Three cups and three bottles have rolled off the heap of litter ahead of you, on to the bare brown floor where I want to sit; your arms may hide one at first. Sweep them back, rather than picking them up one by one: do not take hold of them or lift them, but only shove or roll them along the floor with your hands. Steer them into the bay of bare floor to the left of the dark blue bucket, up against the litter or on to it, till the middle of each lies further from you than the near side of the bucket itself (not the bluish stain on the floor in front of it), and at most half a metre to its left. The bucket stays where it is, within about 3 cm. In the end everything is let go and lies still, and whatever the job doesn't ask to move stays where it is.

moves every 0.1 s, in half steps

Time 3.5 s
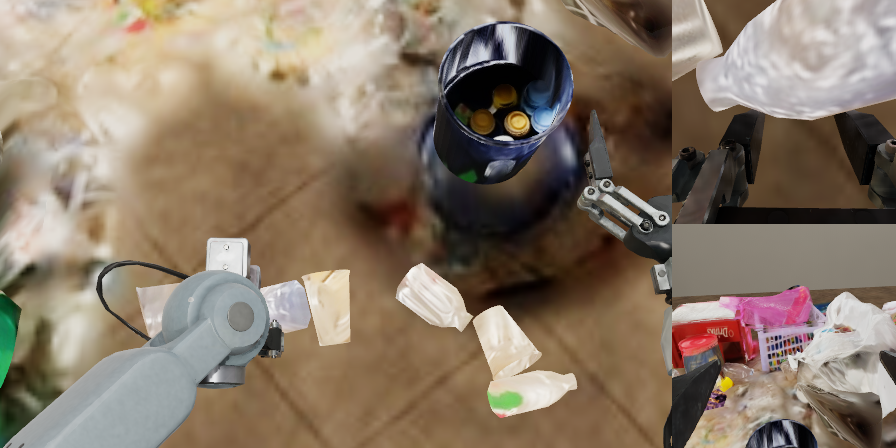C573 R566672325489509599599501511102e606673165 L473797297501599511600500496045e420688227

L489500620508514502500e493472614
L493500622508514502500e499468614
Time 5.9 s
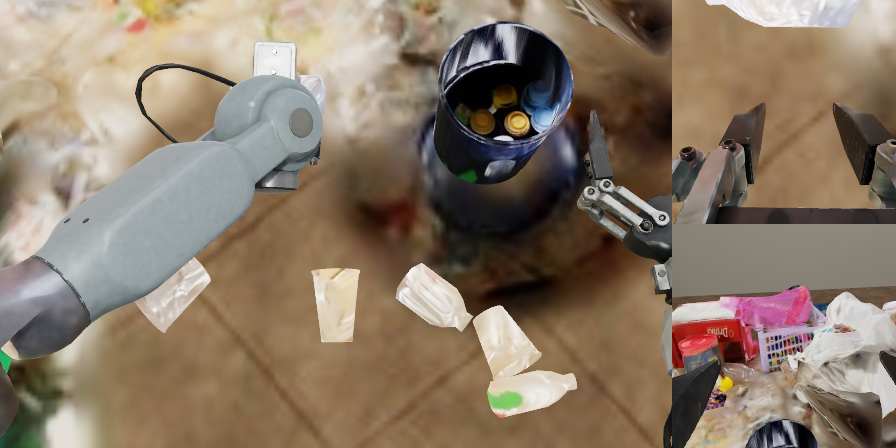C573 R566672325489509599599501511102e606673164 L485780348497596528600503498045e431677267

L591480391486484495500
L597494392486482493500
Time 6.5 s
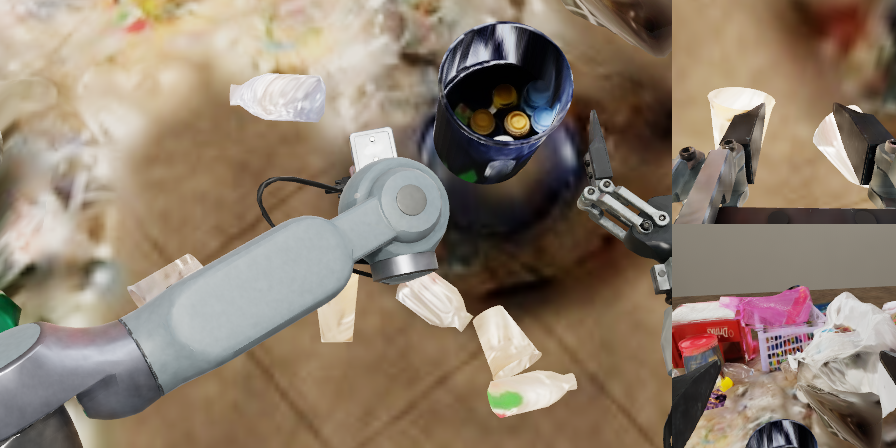C573 R566672325489509599599501511102e606673164 L514779316498599515598499520045e443688260

L606500398490482493500e555524489
L602500402490484495500
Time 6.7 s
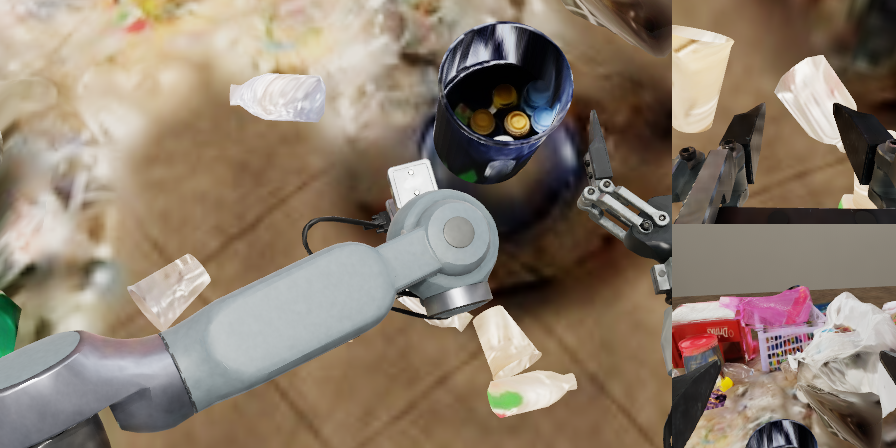C573 R566672325489509599599501511102e606673164 L525779306498599512596498527045e449690258

L602500400488484491500
L604498400491482487500
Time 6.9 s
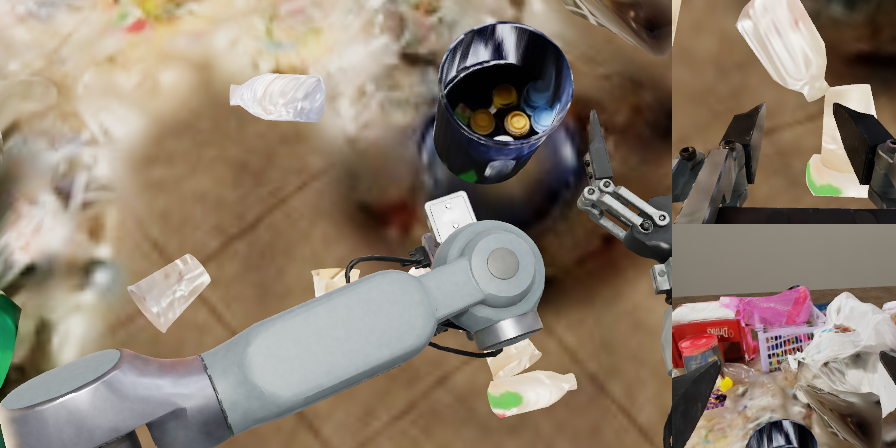C573 R566672325489509599599501511102e606673164 L536779296501600508594496533045e455693255

L598500400491480481500e528520470
L602498398492482473500e516518467
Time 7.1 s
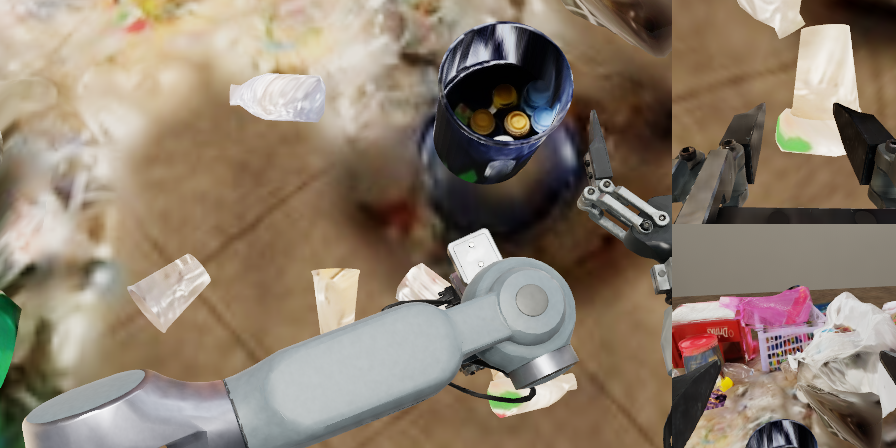C573 R566672325489509599599501511102e606673164 L546779286509599506591490541045e458695252

L592496405494482474500
L590494403492482471500
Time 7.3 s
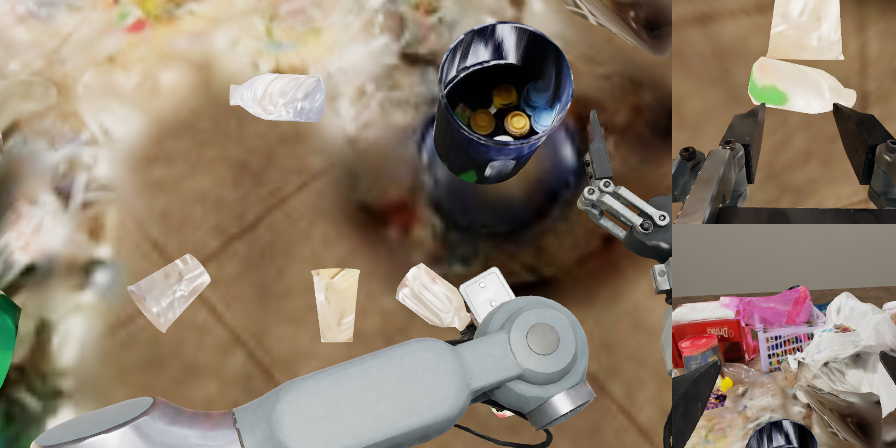C573 R566672325489509599599501511102e606673164 L556779277518598505586482547045e458697247

L568494426493490478500
L543496448495496486500e499506482
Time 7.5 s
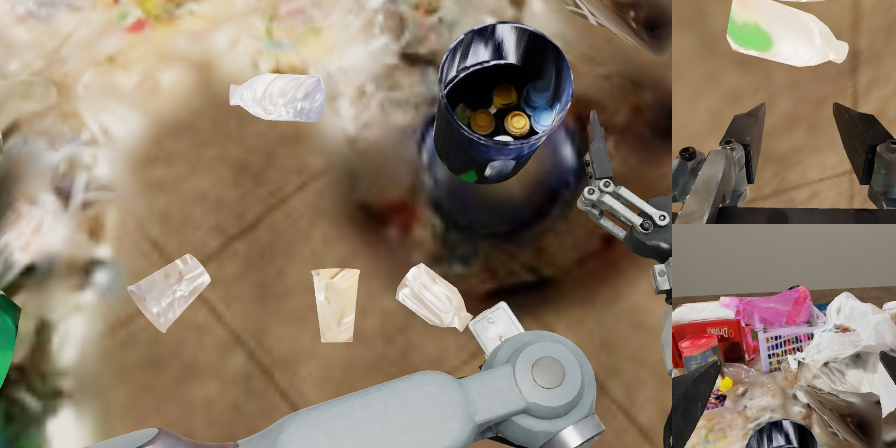C573 R566672325489509599599501511102e606673164 L562778270525597503583477550045e459699242

L523496475498498492500e496500502
L507500490
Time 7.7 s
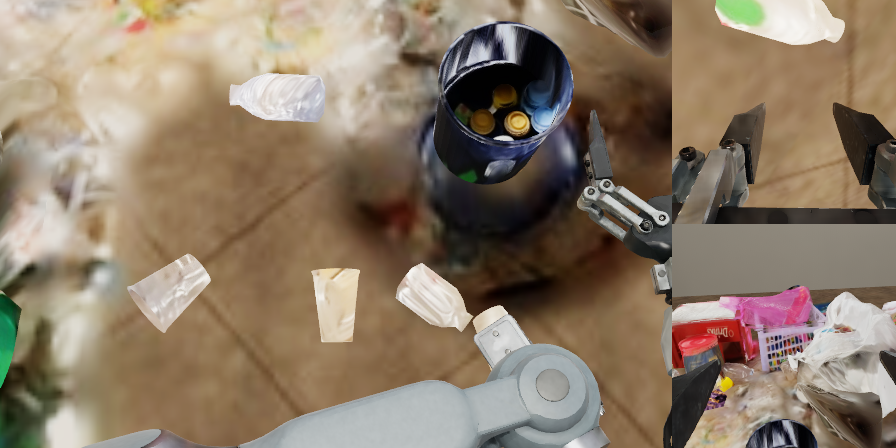C573 R566672325489509599599501511102e606673164 L564778267527596503583476551045e459699242

hold
hold
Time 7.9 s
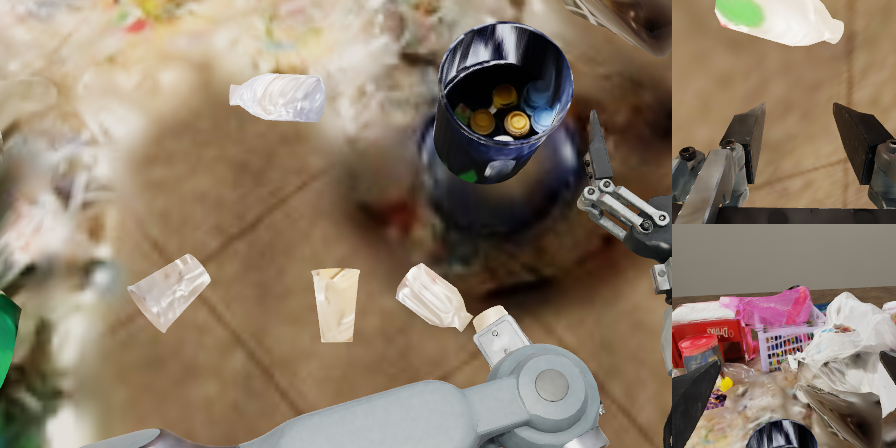C573 R566672325489509599599501511102e606673164 L564778267527596503583476551045e459699243

hold
L494536496496488502500
L488570491492478506500
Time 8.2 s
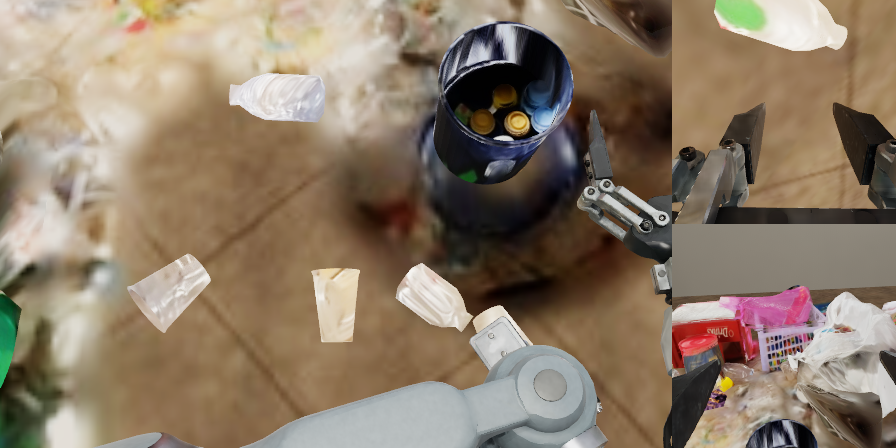C573 R566672325489509599599501511102e606673164 L564782267526596503580477556045e460699241

L487590487492484506500
L496588494
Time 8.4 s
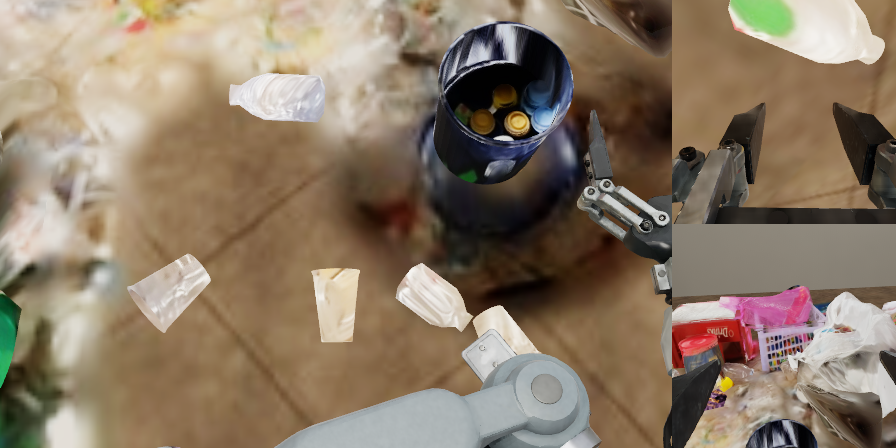C573 R566672325489509599599501511102e606673164 L564789267525597502578478559045e461700239

L489558515498494502500
L486528533498490502500
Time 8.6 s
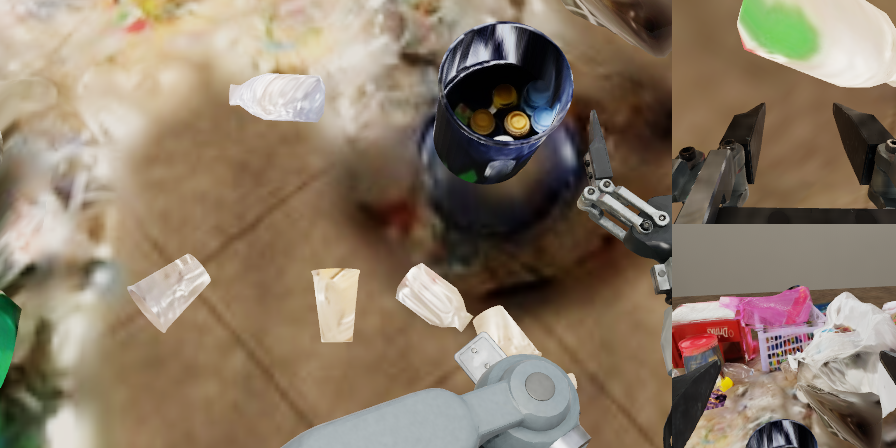C573 R566672325489509599599501511102e606673164 L562796268524597502576480562045e463700238

L480508569500482502500
L471502588500478504500
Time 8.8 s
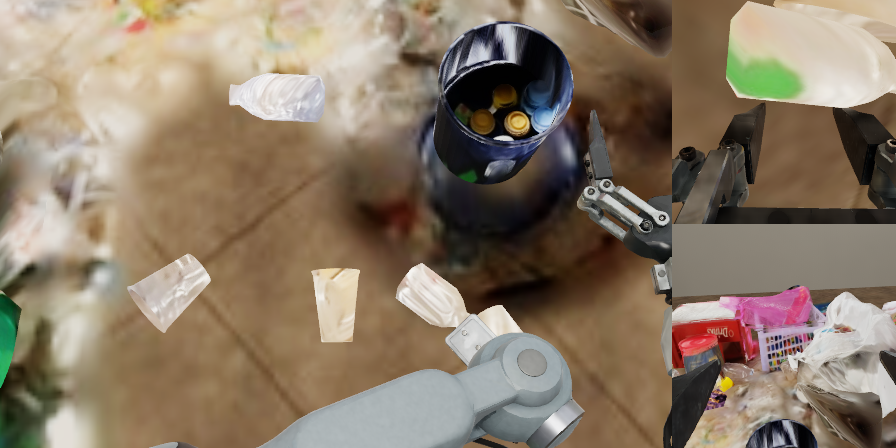C573 R566672325489509599599501511102e606673164 L561797273524597503573480565045e463700239

L456500600501478510500
L446500599501480512500
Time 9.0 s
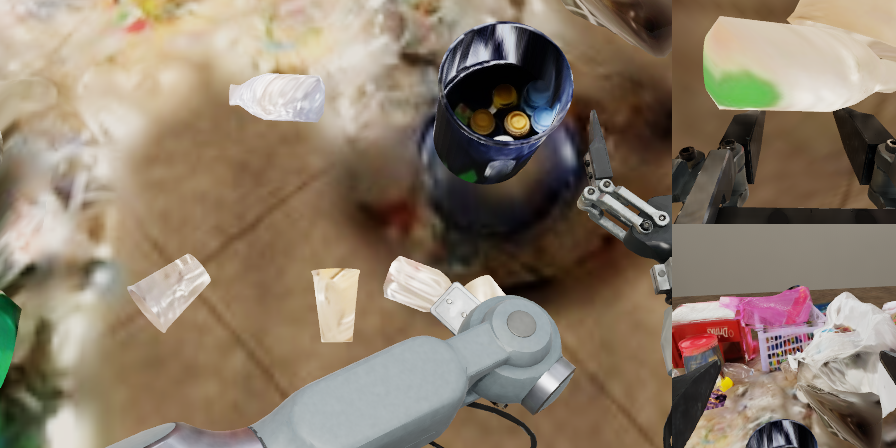C573 R566672325489509599599501511102e606673164 L556797283520598505568482571045e464699243

L438500597503484514500
L428502594505488516500
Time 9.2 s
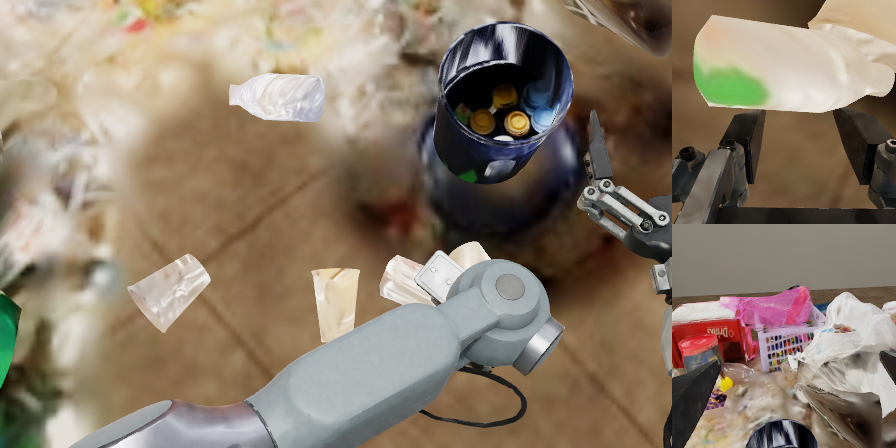C573 R566672325489509599599501511102e606673164 L549797295514599508565485575045e464697248

L425502590507494518500
L419502587507496518500e487476551
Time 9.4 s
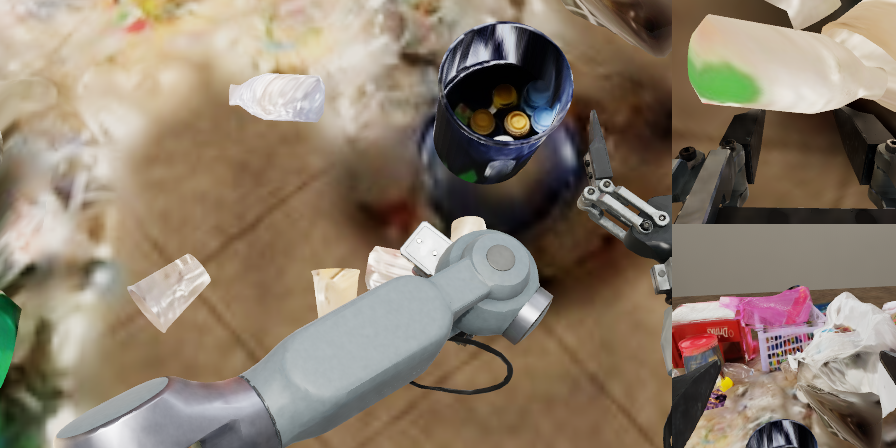C573 R566672325489509599599501511102e606673164 L542797304507599510564487576045e463695252

L413502583507500516500e475476549
L407502581507504514500
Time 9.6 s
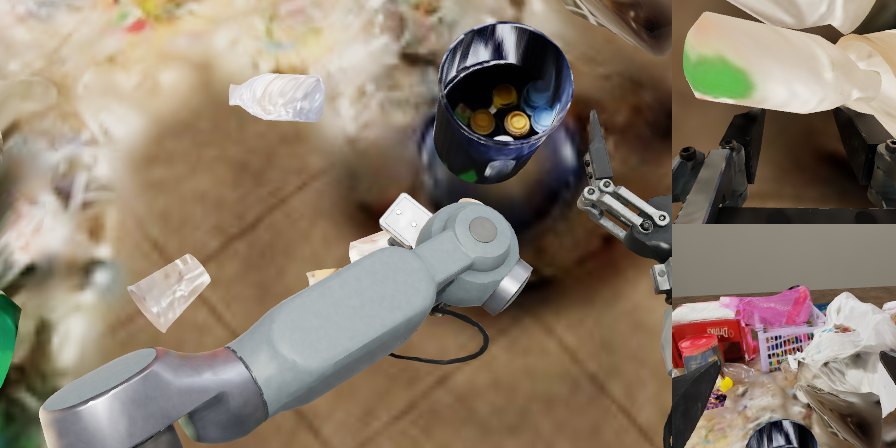C573 R566672325489509599599501511102e606673164 L533797313502599513565489575045e461693257

L409498575507508510500
L409492575508510508500
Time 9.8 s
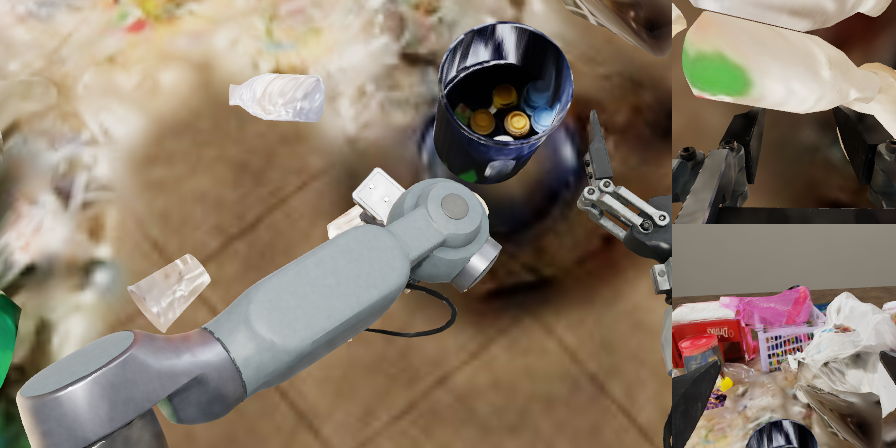C573 R566672325489509599599501511102e606673164 L526797318500599515567489573045e458691259

L410490573508512506500
L412490573510514505500
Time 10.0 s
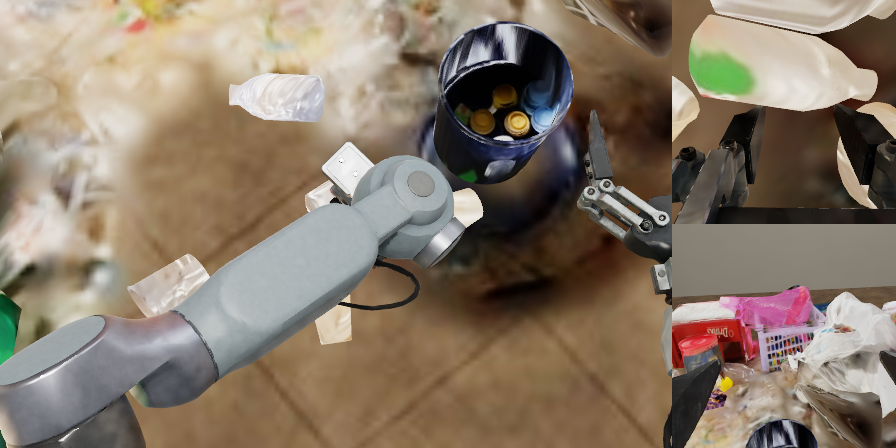C573 R566672325489509599599501511102e606673164 L514796328498598519572488569045e451689262

L410496571510516505500
L410500571510518505500
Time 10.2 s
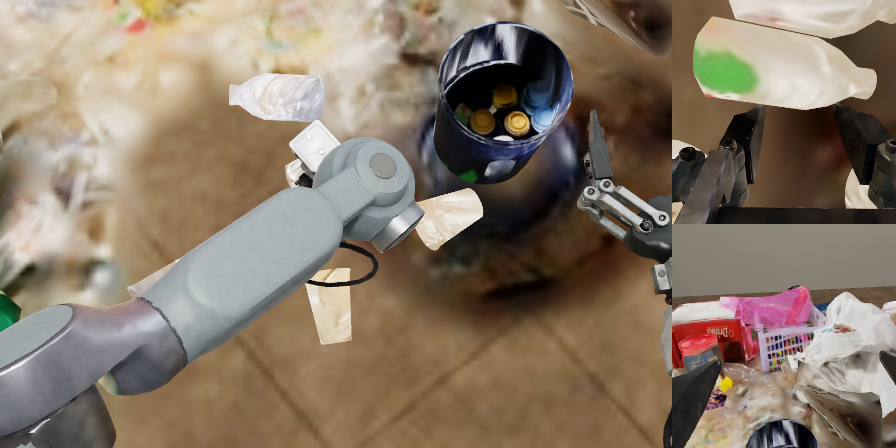C573 R566672325489509599599501511102e606673164 L505795335498597522576487563045e446686264

L408506569510520507500
L406510569508520506500
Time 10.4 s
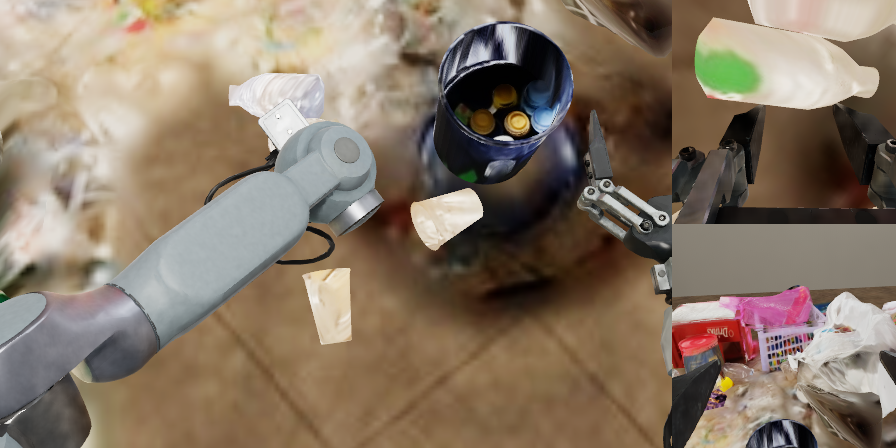C573 R566672325489509599599501511102e606673164 L496796343499597526581486557045e442684265

L408510569508522508500
L404506572509522511500
